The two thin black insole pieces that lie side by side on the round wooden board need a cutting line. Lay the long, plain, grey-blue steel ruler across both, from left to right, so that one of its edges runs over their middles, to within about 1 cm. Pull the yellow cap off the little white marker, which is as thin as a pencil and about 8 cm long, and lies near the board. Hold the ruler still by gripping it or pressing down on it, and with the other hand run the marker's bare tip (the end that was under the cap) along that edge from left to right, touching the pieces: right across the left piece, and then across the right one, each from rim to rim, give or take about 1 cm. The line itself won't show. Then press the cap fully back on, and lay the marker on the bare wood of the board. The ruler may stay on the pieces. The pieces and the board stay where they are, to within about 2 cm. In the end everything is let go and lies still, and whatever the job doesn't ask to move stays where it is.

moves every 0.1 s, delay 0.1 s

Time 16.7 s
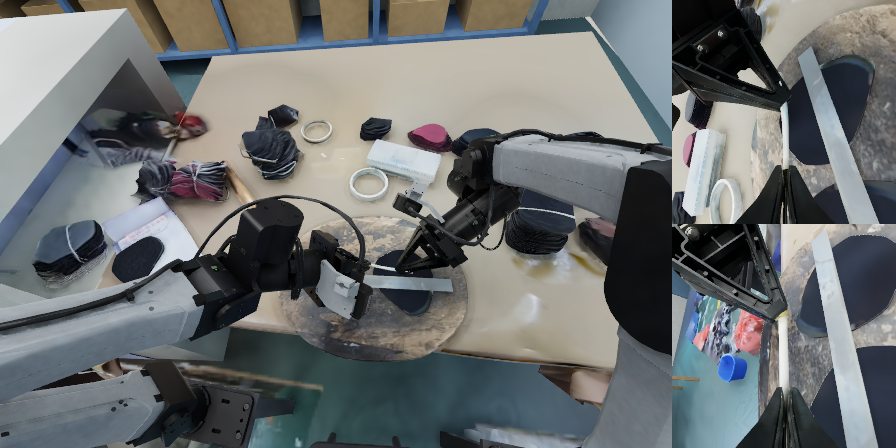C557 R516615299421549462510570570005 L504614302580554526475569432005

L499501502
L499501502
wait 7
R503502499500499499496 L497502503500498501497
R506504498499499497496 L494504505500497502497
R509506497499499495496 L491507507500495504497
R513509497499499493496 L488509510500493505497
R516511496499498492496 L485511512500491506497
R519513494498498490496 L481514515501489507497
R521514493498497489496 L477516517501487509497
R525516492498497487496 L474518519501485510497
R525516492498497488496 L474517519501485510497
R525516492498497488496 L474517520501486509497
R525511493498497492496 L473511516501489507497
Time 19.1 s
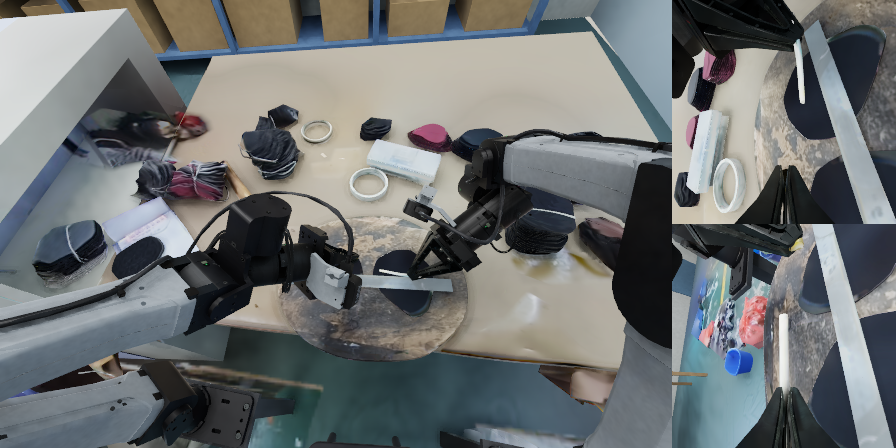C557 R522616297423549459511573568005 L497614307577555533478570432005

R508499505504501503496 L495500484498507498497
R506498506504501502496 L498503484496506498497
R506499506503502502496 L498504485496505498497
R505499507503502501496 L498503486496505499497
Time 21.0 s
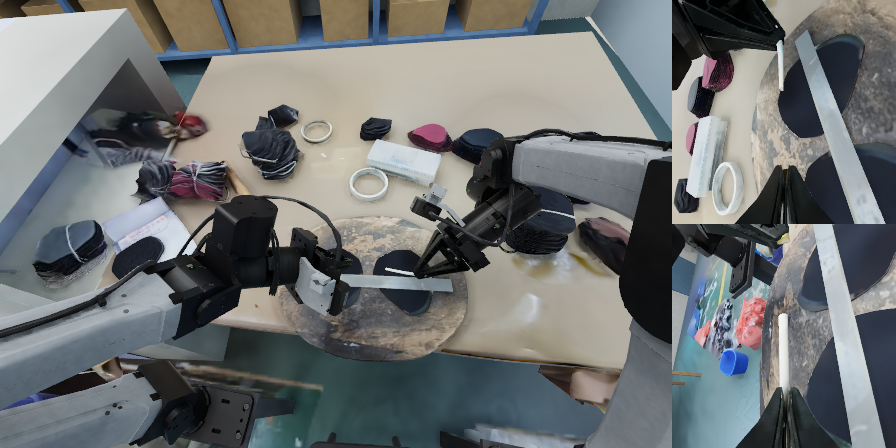C557 R524616297422548461509571570005 L496614303579555527475569432005

R498499504501499499496 L507509501499489510497
R496499507502498497496 L511511502500484514497
R490497515503496493496 L514511507504477517497
R485498519502493490496 L515509513508472518497
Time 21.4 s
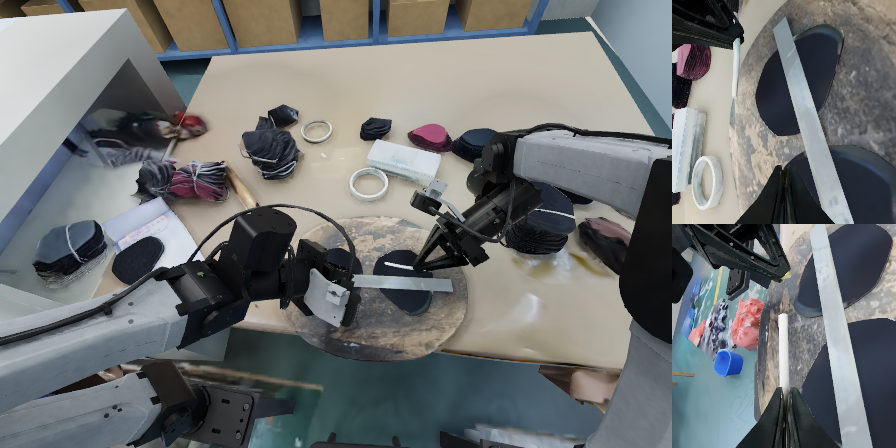C557 R523614301422550463509567573005 L498619300570565530472564429005

R476499524503491485496 L514509516514469517497
R471503525503490481496 L511508518518468515497
R466506519503491476496 L510507518522470512497
R464510513503492473496 L510505518524472508497
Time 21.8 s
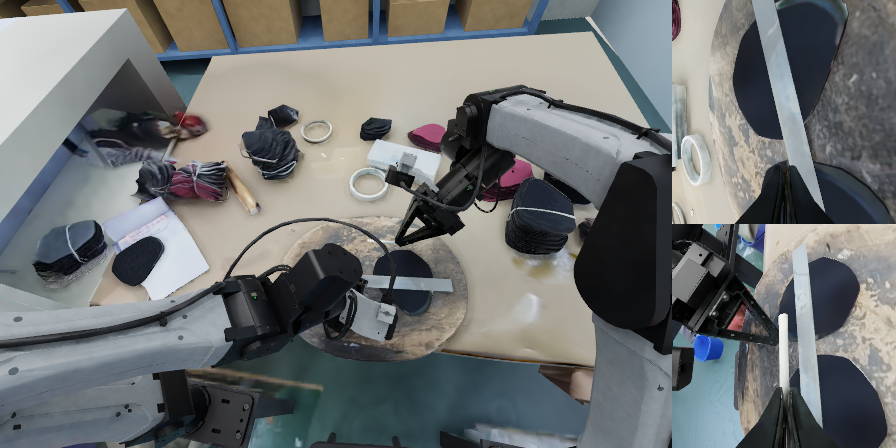C557 R514609312433565463509556582005 L503627298544573552473566430005

R461516502503494470496 L508505517521477504497
R459521495503496468496 L506506514518482501497
R458524488505499467496 L505503512513488499497
R458525486508502467496 L505502508508493498497
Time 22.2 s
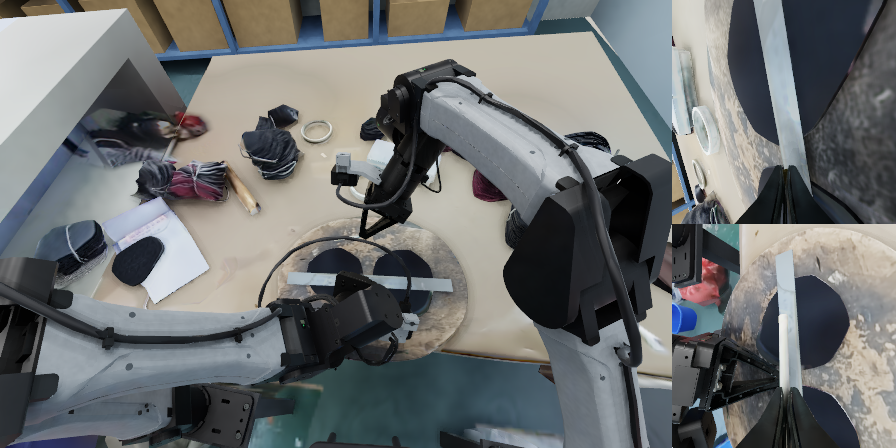C557 R500610313453580463513547587005 L504631301531566569479575437005

R462526488510504470496 L504500505505495499497
R465528491512506473496 L504500503504497499497
R474529496511507479496 L504500501503498500497
R482529498510508483496 L505499501
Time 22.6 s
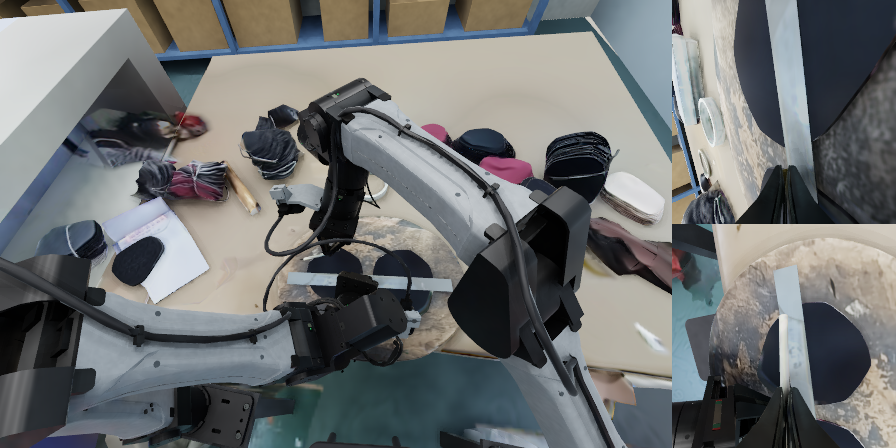C557 R484615307476594474522531592005 L504632303529562573483578440005

R492525500506507487496 L505501500
R500524499503505489496 L505503500
R504522497500504491496 L504504500
R503521495499502492496 L504504500500500500497
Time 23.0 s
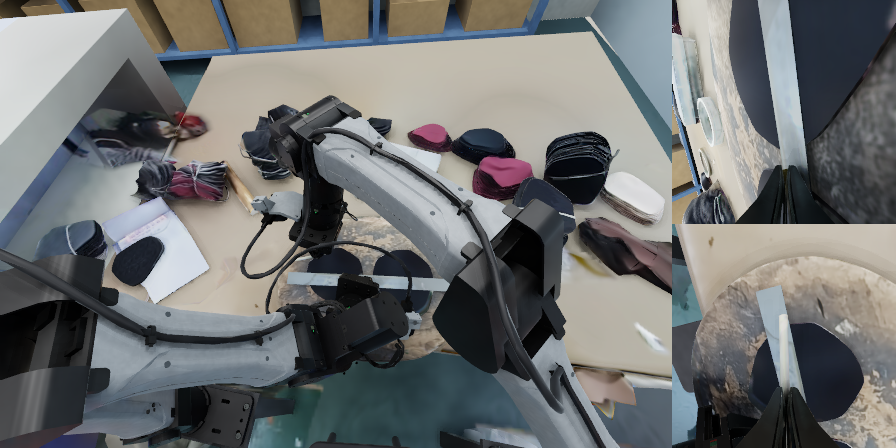C557 R481617309480596482528523593005 L504633302528562573482578440005

R502518493498501493496 L501508498499501501497
R501517494498501494496 L499511496497501503497
R501516493498500495496 L498513495497502503497
R501516493498500495496 L497514494496502504497
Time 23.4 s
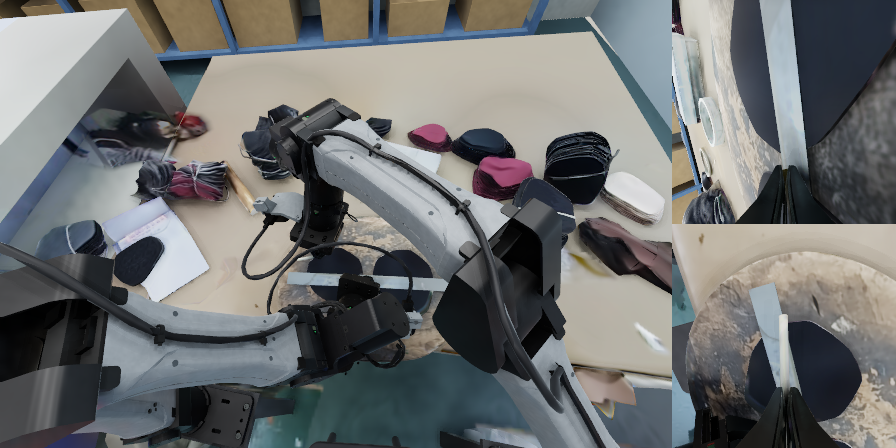C557 R481618309481597482529522593005 L504633303528561574483579441005

R501515494498500495496 L497514494496502504497
R501510497499500497496 L497513494496502504497
R501506499 L497513494497502504497
R501502500 L497513494497502504497
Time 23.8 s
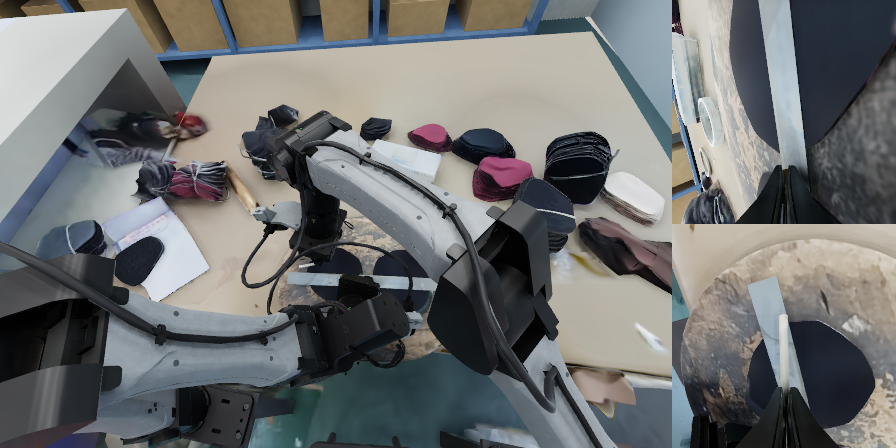C557 R481622307485597481530523593005 L504633303528561574483579441004

L497513494497502504497
L497513495497502504497
L497512495496502503497
L497512495496502503497
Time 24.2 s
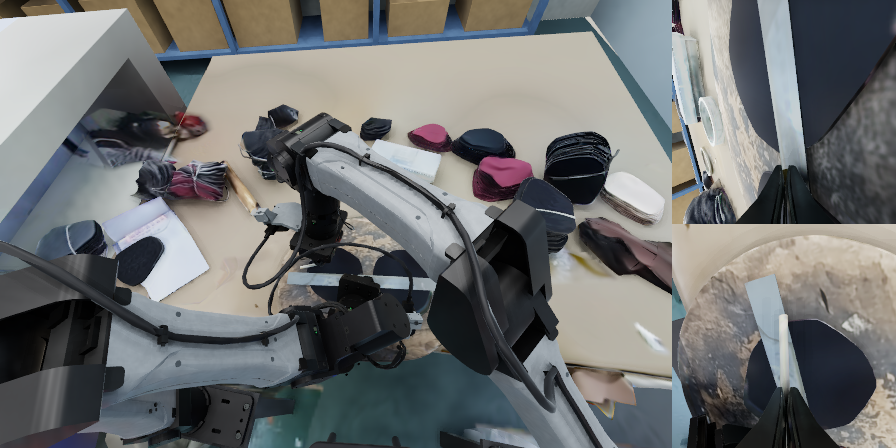C557 R481623307486597481530523593005 L504633303527561574483579441004

L497512495496502503497
L498511495496502502497
L498511495496502502497
L498511495496502502497
L498511495496502502497
L498511495496502502497
L498511495496502502497
L498511495496502502497
L498511495496502502497
L498511495496502502497
R503500501499500500496 L498511495496502502497
R506502502 L498511495496502502497
R508505502498500499496 L498511495496502502497
R509505502 L498511495496502502497
R508503503 L498511495496502502497
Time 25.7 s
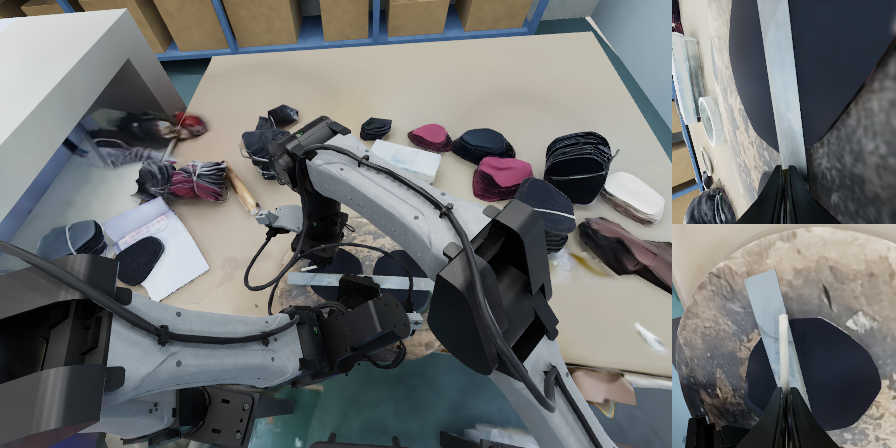C557 R482624306487597480530524592005 L504633303527561574483579441004

R507502503 L498511495496502502497
R505498504 L498511495496502502497
R503496504 L498511495496502502497
R503496504 L498511495496502502497
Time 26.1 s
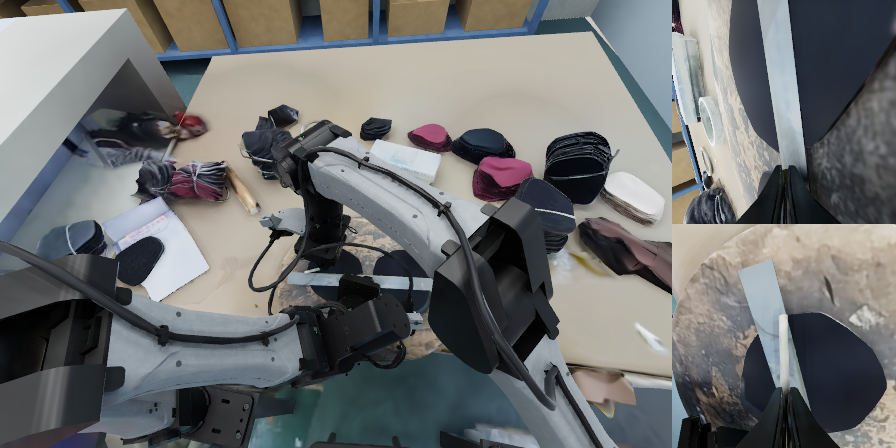C557 R483625306488597478530524592005 L504633303527561574483579441004

R502496504 L498511495496502502497
R502498503500499500496 L498511495496502502497
R501500501 L498511495496502502497
R500503502499499500496 L498511495496502502497
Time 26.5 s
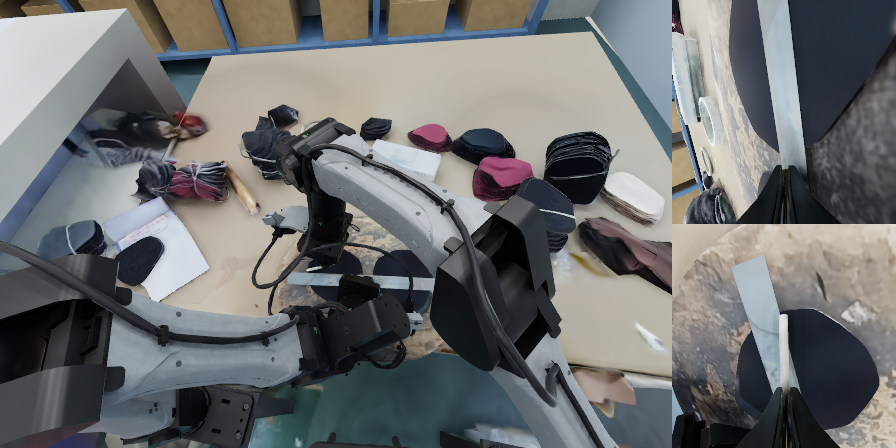C557 R484625307488597478530524592005 L504633303527561574483579441004

R501506502 L498511495496502502497
R504508502498500499496 L498511495496502502497
R506509501497500498496 L498511495496502502497
R512509499496499497496 L498511495496502502497
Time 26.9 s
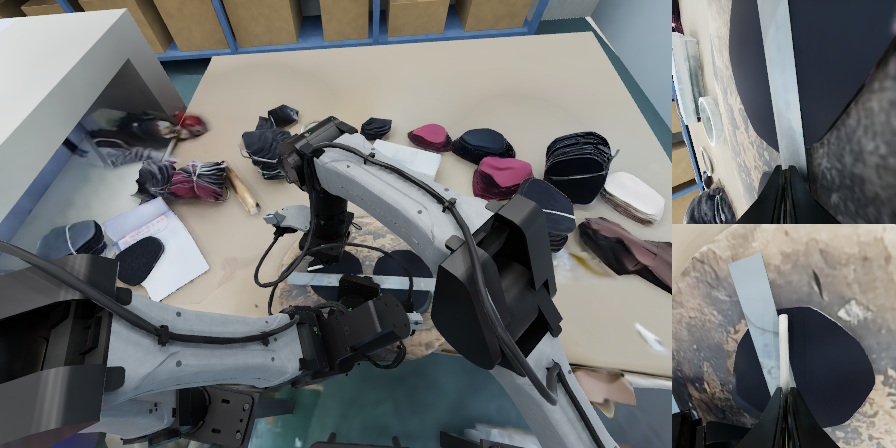C557 R485625308487597479529524592005 L504633303527561574483579441004

R516509498496499497496 L498511495496502502497
R522509497495499497496 L498511495496502502497
R526505496495499497496 L498511495496502502497
R528502497496499497496 L498511495496502502497
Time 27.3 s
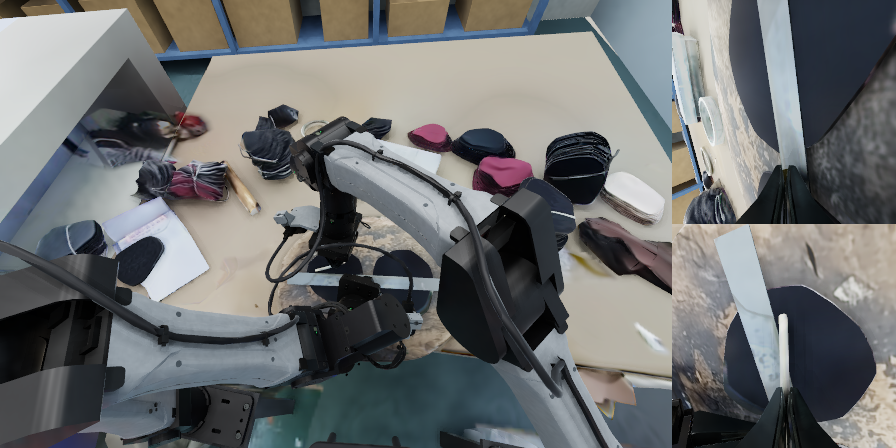C557 R490627308488596473529529591005 L504633303527561574483579441004

R529502498497498496496 L498511495496502502497
R530502499498498496496 L498511495496502502497
R531502499498498496496 L498511495496502502497
R532502500498498496496 L498511495496502502497
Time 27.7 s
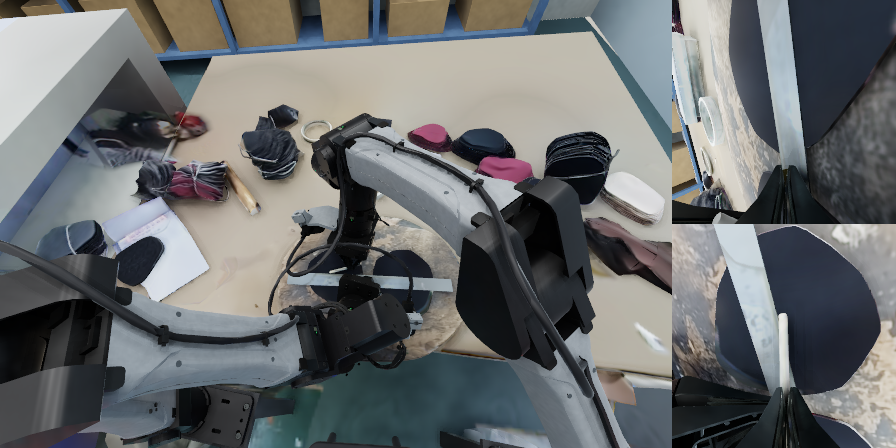C557 R497627307488594469529533590005 L504633303527561574483579441004

R532501500498498496496 L498511495496502502497
R532501500498498496496 L498511495496502502497
R532501499498498496496 L498511495496502502497
R529501499499498496496 L498511495496502502497
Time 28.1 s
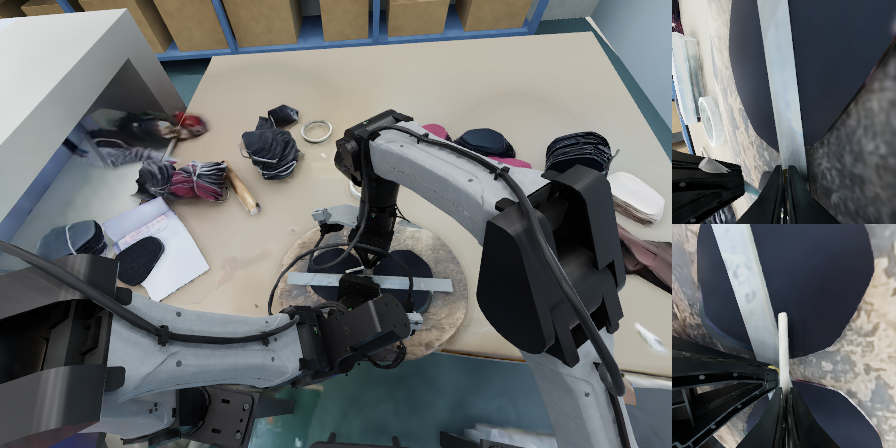C557 R506628307488593466529536589005 L504633303527561574483579441004

R526501498499498496496 L498511495496502502497
R518497499500498496496 L498511495496502502497
R512493499500498496496 L498511495496502502497
R508486497502495496496 L498511495496502502497
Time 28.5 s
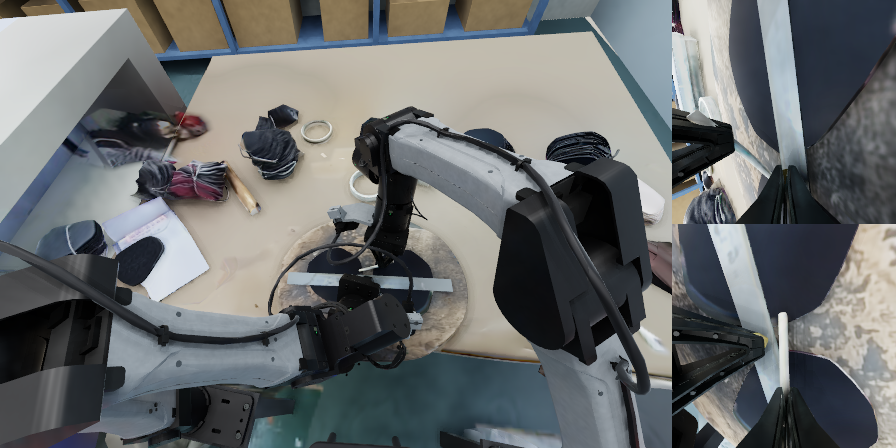C557 R511628307488593465529537588005 L504633303527561574483579441004

R506480498504493495496 L498511495496502502497
R503478500510483492496 L498511495496502502497
R501479501515475490496 L498511495496502502497
R498481503517473490496 L498511495496502502497
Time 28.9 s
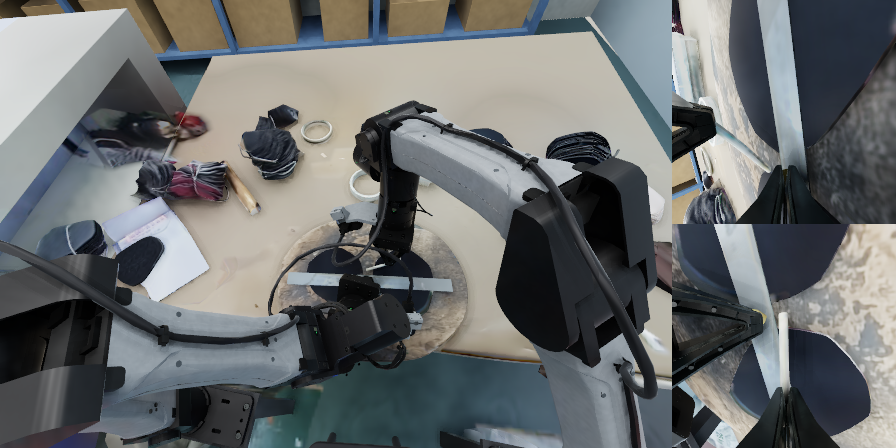C557 R514625307499595468522531592005 L504633303527561574483579441004

R497482504516474491496 L498511495496502502497
R498487504511483494496 L498511495496502502497
R500491504507490496496 L498511495496502502497
R501492503505495498496 L498511495496502502497
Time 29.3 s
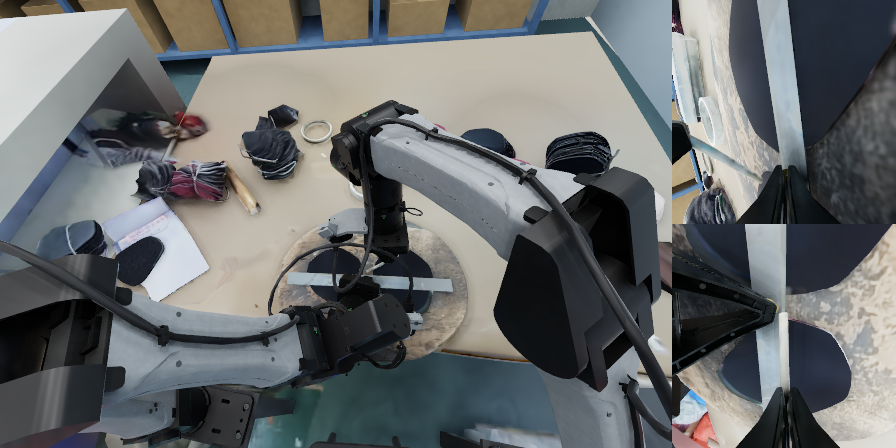C557 R513622307510597479505521598005 L504633303527561574483579441004

R499492502504497499496 L498511495496502502497
R498492501504497499496 L498511495496502502497
R498492501504498499496 L498511495496502502497
R498493500503498500496 L498511495496502502497
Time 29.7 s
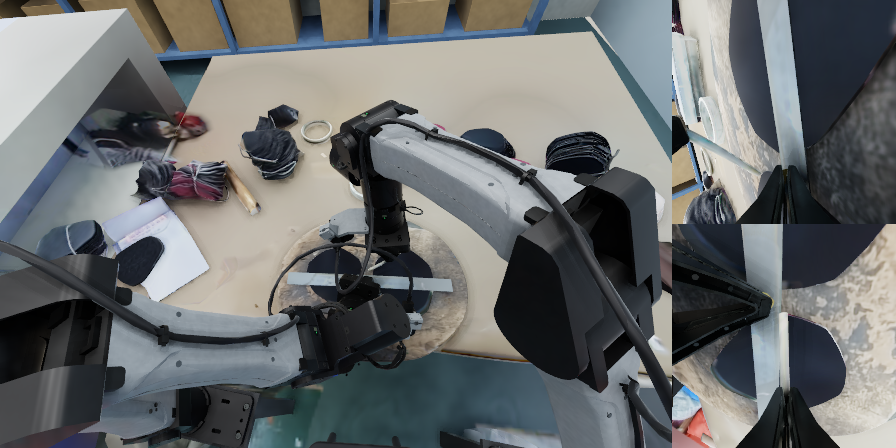C557 R514622308512597481503519598005 L504633303527561574483579441004

R498495500 L498511495496502502497
R499498500 L498511495496502502497
L498511495496502502497
L498511495496502502497
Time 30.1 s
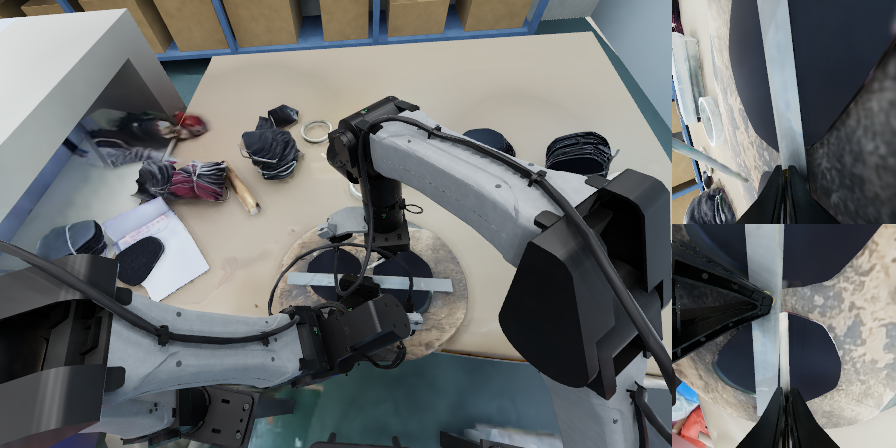C557 R513620308511598483502517598005 L504633303527561574483579441004

L498511495496502502497
L498511495496502502497
R503504500499500499496 L498511495496502502497
R505506501498500499496 L498511495496502503497
R508509501497500498496 L498511495496502502497
R510512501496501498496 L498511495496502502497
R509512500496501498496 L498511495496502502497
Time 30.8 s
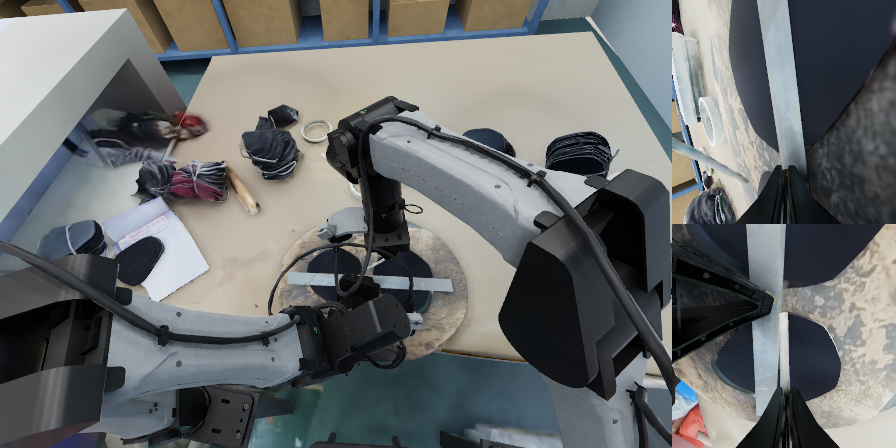C557 R513620308512598483500517598005 L504633303527561574483579441004

R508512500496501498496 L498511495496502502497
R508511500496501498496 L498511495496502502497
R508511500496502498496 L498511495496502502497
R507511501497502498496 L498511495496502502497
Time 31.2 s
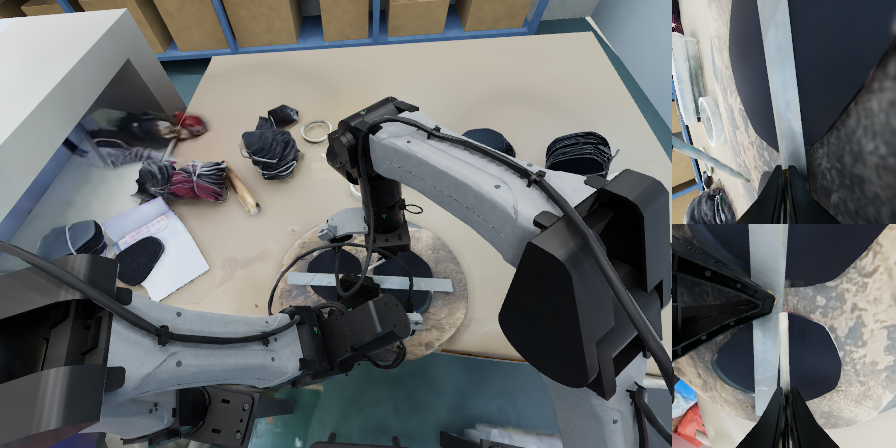C557 R513620308512598483499518598005 L504633303527561574483579441004

R507511501497502498496 L498511495496502502497
R507513500496502498496 L498511495496502502497
R506514499496501498496 L498511495496502502497
R504515499496501498496 L498511495496502502497
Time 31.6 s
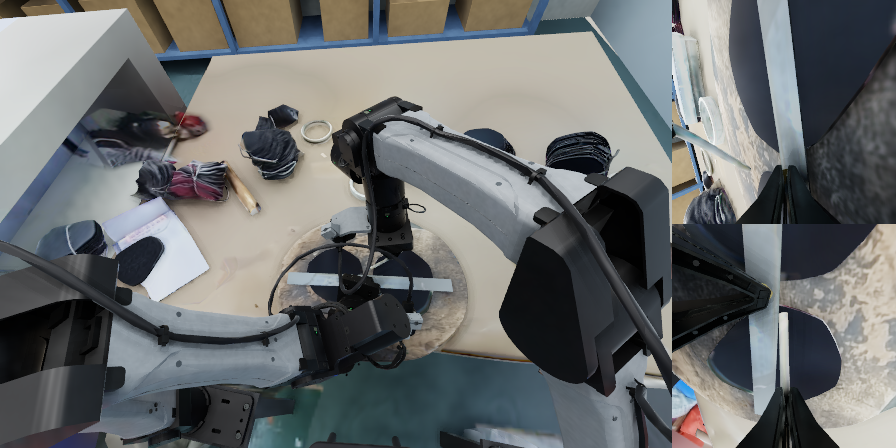C557 R515622308513597481501519598005 L504633303527561574483579441004

R503514500496500498496 L498511495496502502497
R504513500496500498496 L498511495496502502497
R505512501496500498496 L498511495496502502497
R508508501 L498511495496502502497
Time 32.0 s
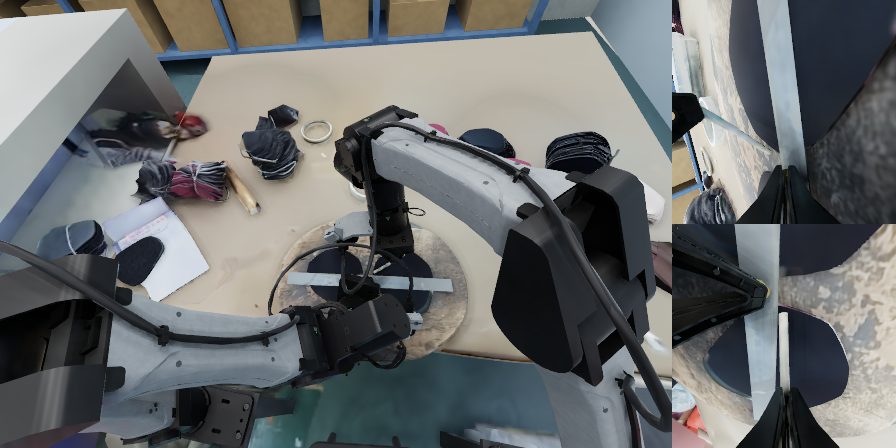C557 R516625308514596478502522597005 L504633303527561574483579441004

R512505501497500500496 L498511495496502502497
R518504500496500500496 L498511495496502502497
R521503500496500500496 L498511495496502502497
R525502498496500499496 L498511495496502502497
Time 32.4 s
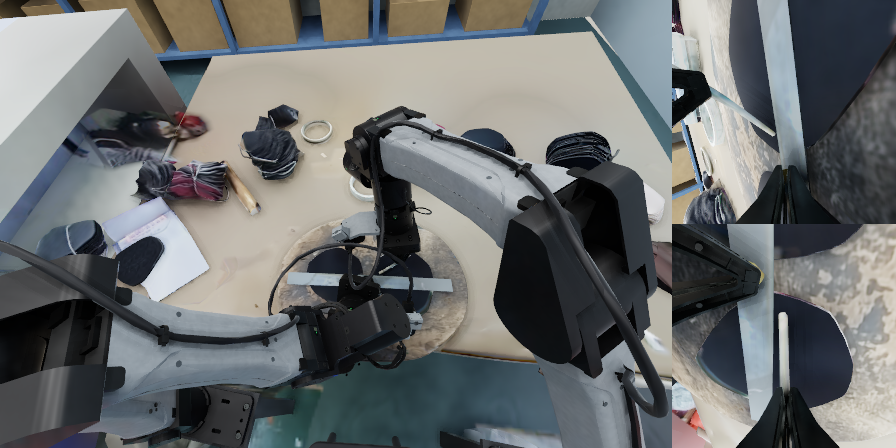C557 R520626308512596473502526596005 L504633303527561574483579441004

R529502498497500498496 L498511495496502502497
R531501498497500498496 L498511495496502502497
R531500499497499498496 L498511495496502502497
R530500500498499498496 L498511495496502502497
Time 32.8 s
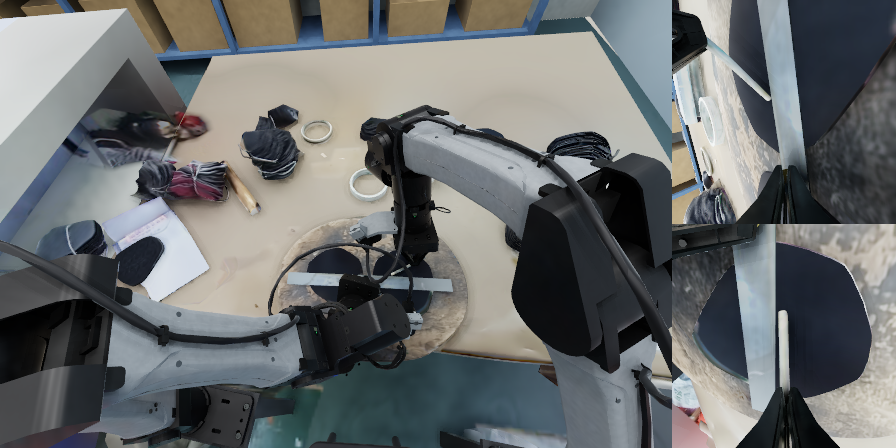C557 R528627307510594468504532595005 L504633303527561574483579441004

R530499500498499498496 L498511495496502502497
R531499500498499498496 L498511495496502502497
R531498500499499499496 L498511495496502502497
R532498500499499499496 L498511495496502502497
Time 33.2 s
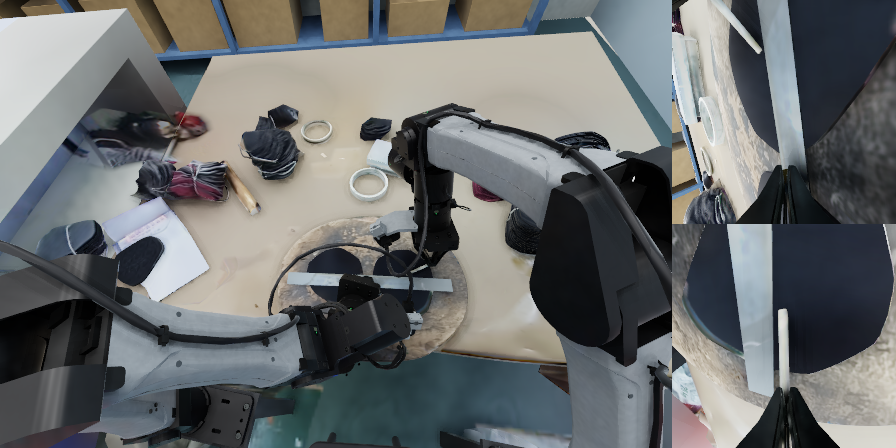C557 R536628307509593464504536593005 L504633303527561574483579441004

R531498500499499499496 L498511495496502502497
R526497501 L498511495496502502497
R522496501500498499496 L498511495496502502497
R515491501 L498511495496502502497
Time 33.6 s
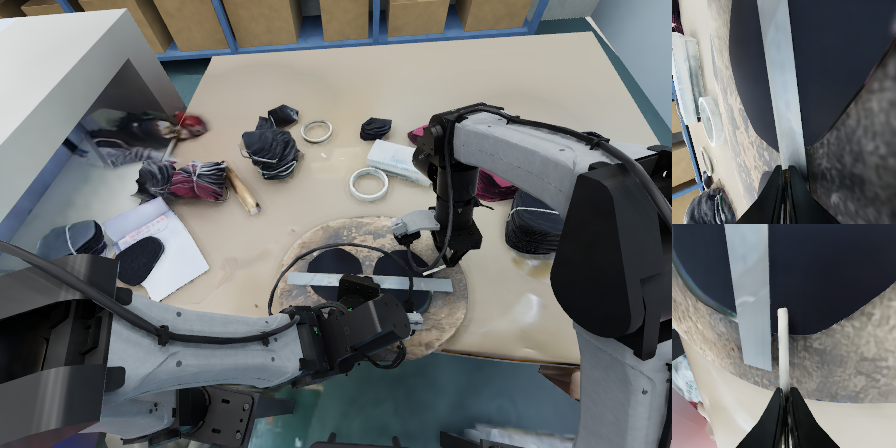C557 R543629307507592461504539592005 L504633303527561574483579441004

R509486501 L498511495496502502497
R505481500 L500507497498501501497
R501477501 L502502499499501499497
R496480502503502504496 L504492503501499497497
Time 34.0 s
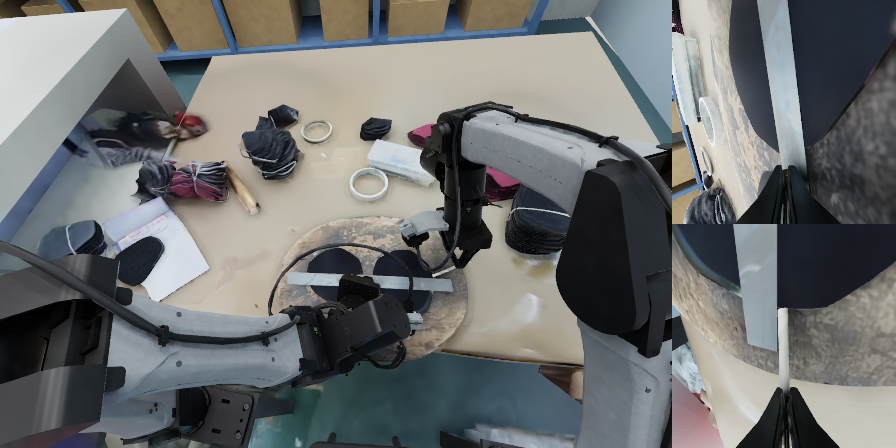C557 R546628305510590458504542591005 L504633303527561574483579441004

R491484502503504508496 L508482506504498494497
R481487494499510516496 L506472505501499495497
R472488487495515524496 L503463503499501497497
R464486482491521531496 L500458502493506493497
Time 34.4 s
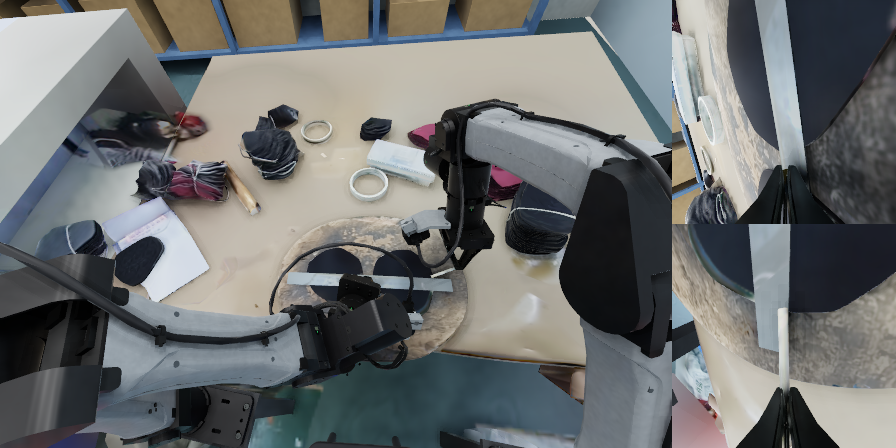C557 R544627304502589455506545589005 L503633302525563573480577440004

R457484482489525536496 L502455504488510487497
R454478487489527539496 L502456508486516482497
R452472492490529540496 L501462505485521480497
R454467500493528538496 L498469500487527479497
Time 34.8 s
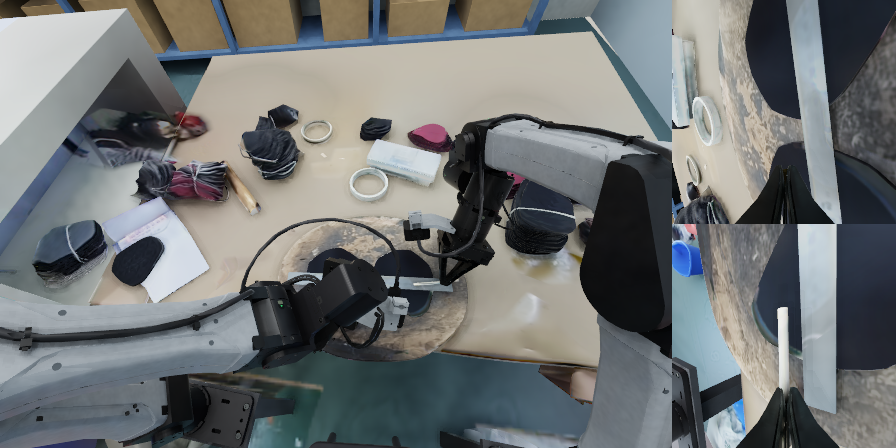C557 R536626297465577446512560579005 L500624303536571561482569430004

R457464505494527535496 L495475495490530479497
R461466509497521527496 L497475492495532477497
R465470510499515520496 L501471492500533475497
R472475509500510513496 L509473489504529479497
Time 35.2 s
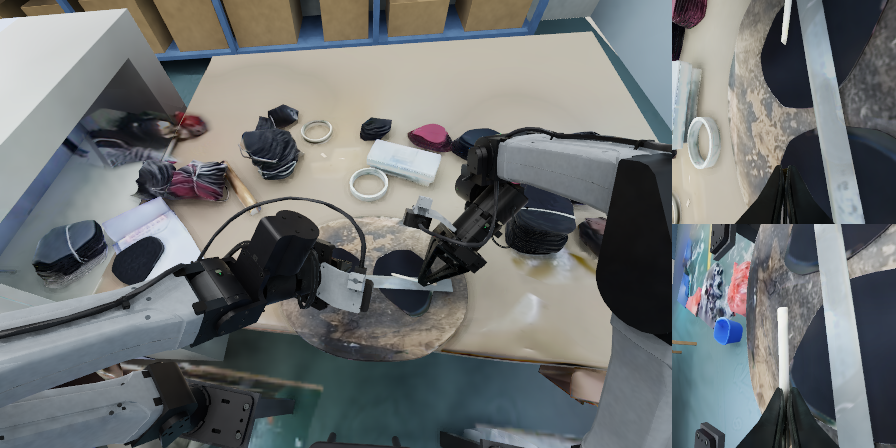C557 R524621297431556454510570571005 L495620306564567538480563425004

R478479506500507508496 L516476487506523483497
R484483503500504505496 L518480489506516488497
R487485501501503504496 L515486494504508493497
R490486501501502503496 L509490498503504496497
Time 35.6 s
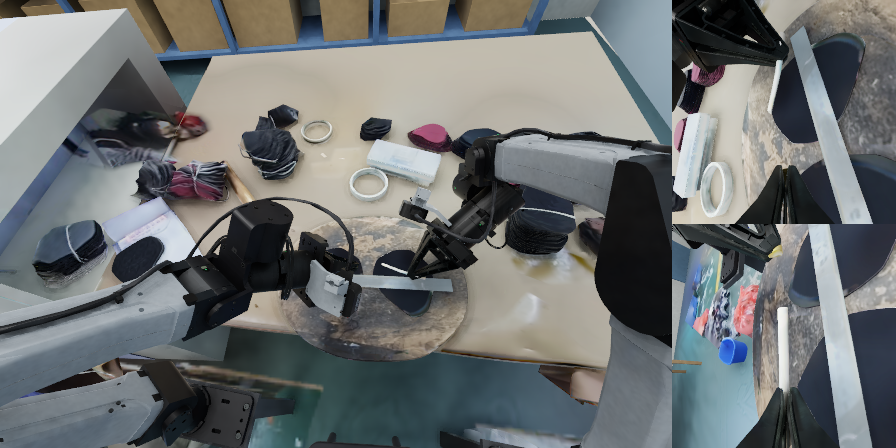C557 R521619299427552457510571569005 L499617302578557526475566429004

R491486500502501503496 L505489501504502497497
R492486500502501503496 L504487503505501497497
R492486500502501503496 L504486503505501497497
R493488500 L504487503505501497497
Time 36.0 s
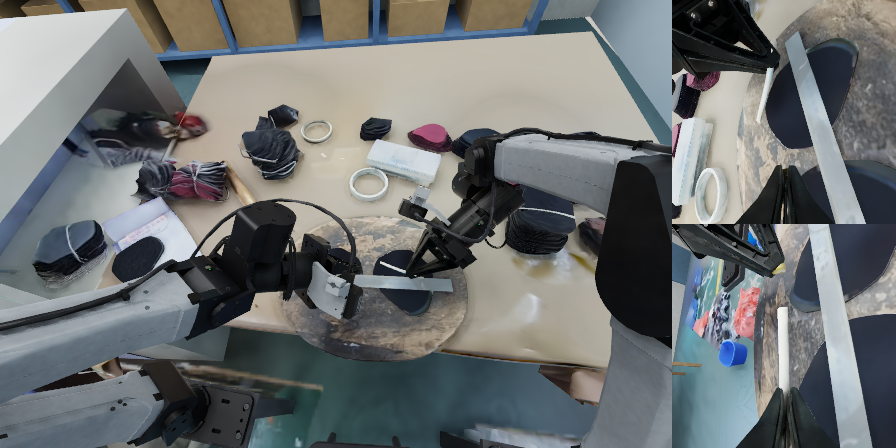C557 R520617299426552458509570570005 L500617302578558525475565429004

R495493500 L504486504505501497497
R498497500 L504487503505501497497
L503487503505501497497
L503488503504500497497
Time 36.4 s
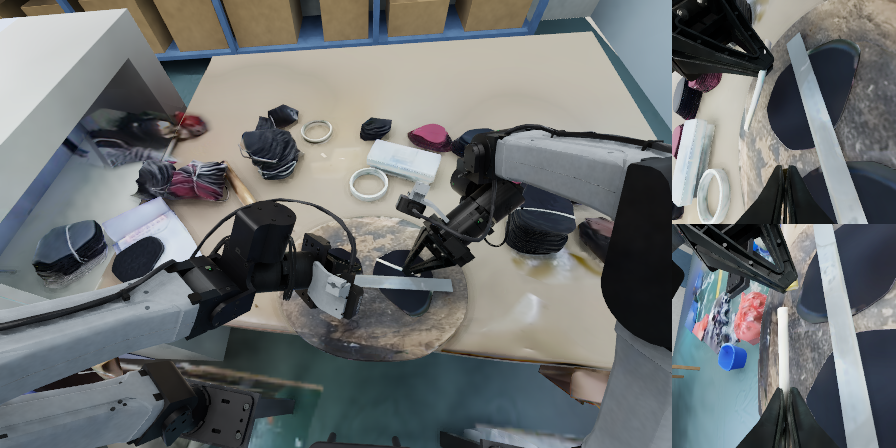C557 R519616299424551459509570571005 L500616302578556526475567430004

L502491502503500498497
L501495502
L501497502
L501498502
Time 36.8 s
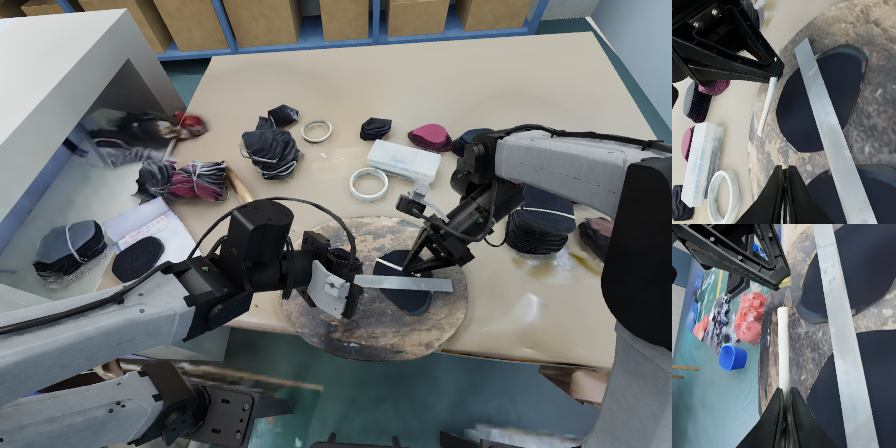C557 R519616299424551459509570571005 L501614302579554527476569432004

L501498502
L500498502
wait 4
L501502500500497502497
L501504500499495505497
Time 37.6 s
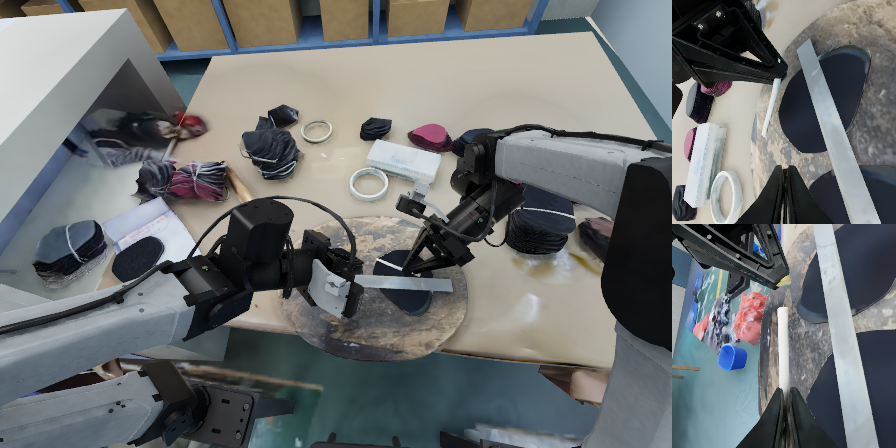C557 R519616299424551459509570571005 L501614302580554527476569432004

L503510501499489510497
L503514502499482514497
R501500502500499498496 L502519504502476518497
R501500504501497496496 L499524508505470520497
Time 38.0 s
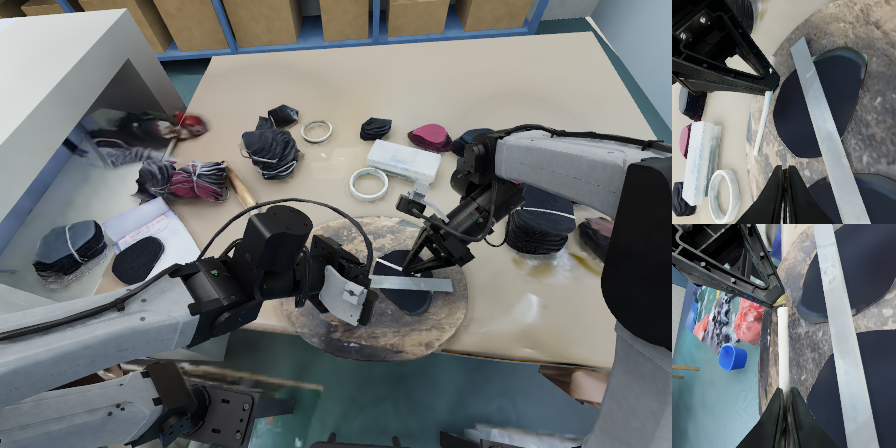C557 R519615299424551459509571570005 L504615300573561532473568432004

R502500510505494492496 L495528512509467520497
R502501515508490489496 L493527514514465519497
R502505517509486483496 L491525515517467516497
R503511517509484479496 L489523514519470513497
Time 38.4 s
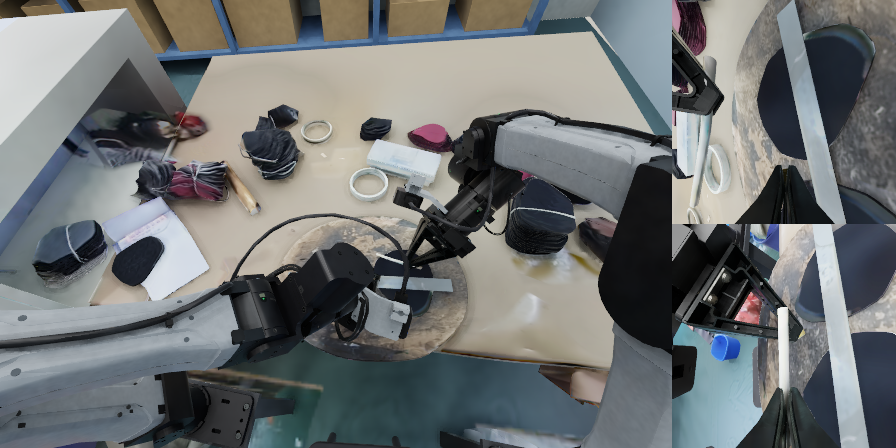C557 R519611302432560457509564576005 L508623299548569554475570433004

R504519514509483475496 L488522514517476508497
R505523510508484473496 L489521512514481505497
R504525506509484471496 L488518510509487504497
R504526504509485471496 L487517506505491504497
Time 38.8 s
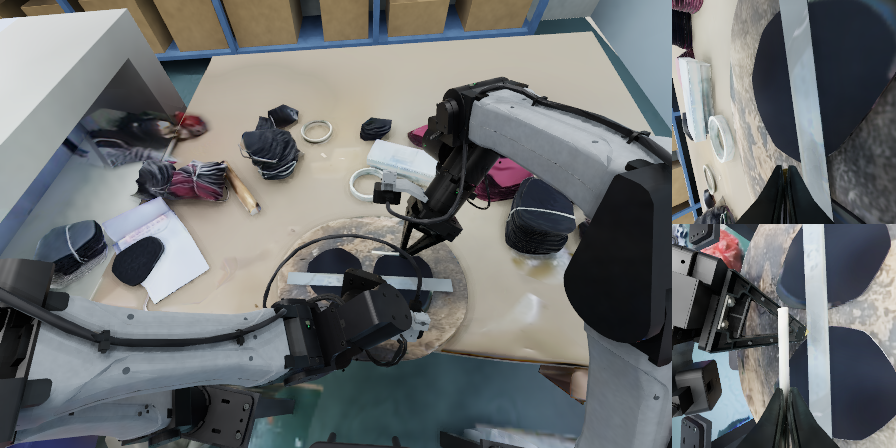C557 R518613305456578456508552585005 L508628301534562571482578440004

R503525505510486470496 L488513504503494503497
R503524508512487470496 L488513501501495503497
R502521512514489471496 L488514500500496504497
R502519514516490472496 L488514499500497504497
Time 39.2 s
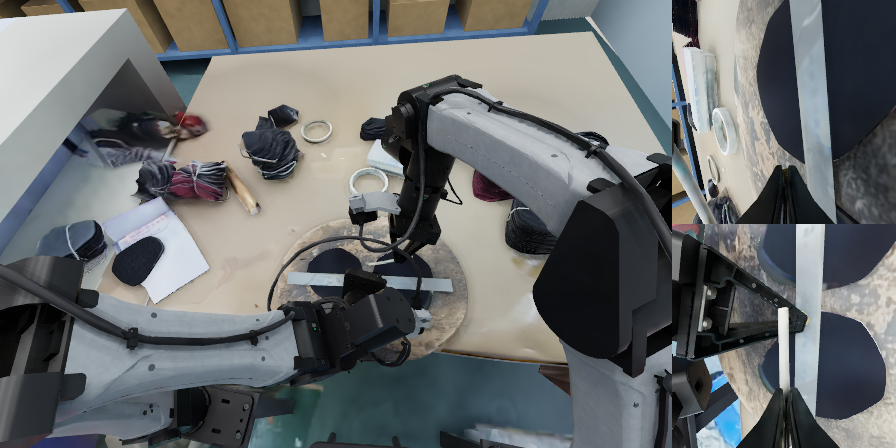C557 R516616304486591462506539592005 L508628302533560573485580441004

R501518516516492476496 L488515499500497504497
R501518515514493479496 L488517499500497505497
R502519513511496484496 L488519498499498505497
R502519511508497489496 L490517497499499504497
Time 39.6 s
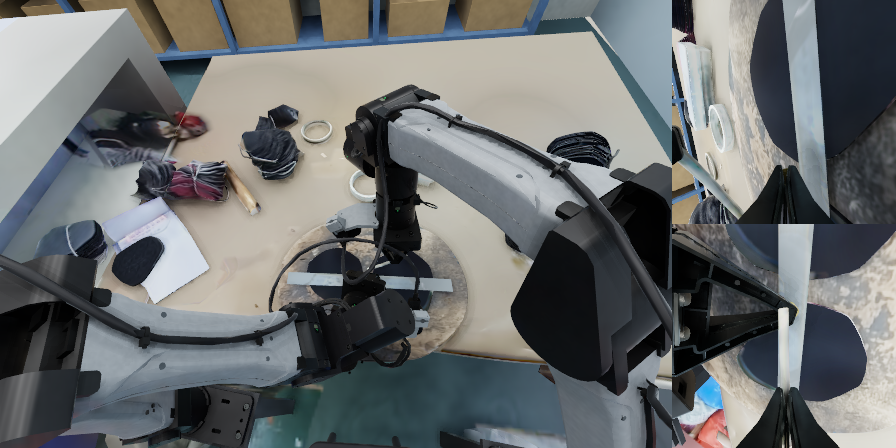C557 R515618305507597475504524597005 L507631302530561573484579441004

R504519507504499492496 L491515496498500504497
R505520502501499493496 L490517494497500505497
R504517500500500495496 L490516494497501505497
R503515500499499496496 L490516494497501505497
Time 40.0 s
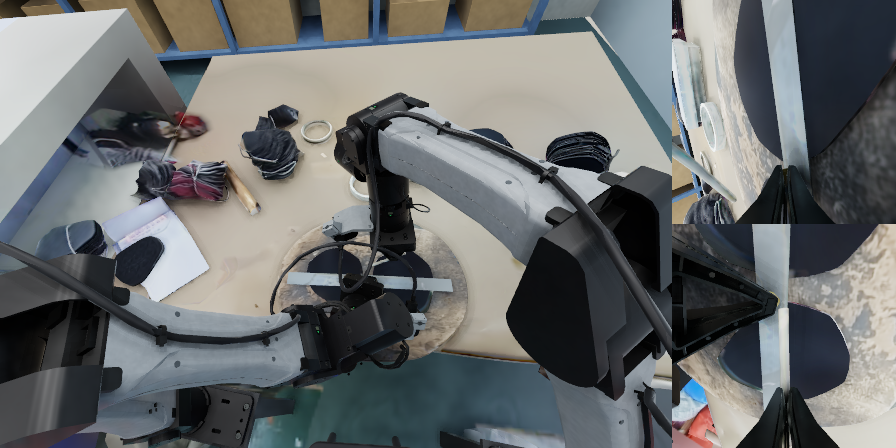C557 R515620307510597480504520598005 L506633302529561573483579441004

R502512500499499496496 L490515494497501505497
R502511501499499496496 L491515494497501505497
R502511502500499497496 L491514494497501505497
R501511502500499497496 L491514494497501505497
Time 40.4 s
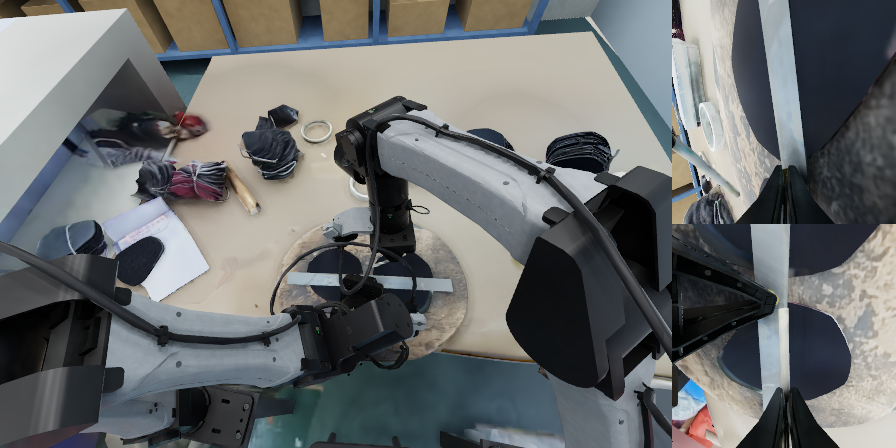C557 R516620307511597480504520598005 L506633302529562573483579441004

R501511500499500497496 L491514494497501504497
R501510499498500497496 L491514494497501504497
R501509499 L491514495497501504497
R501505500 L492513495497501504497
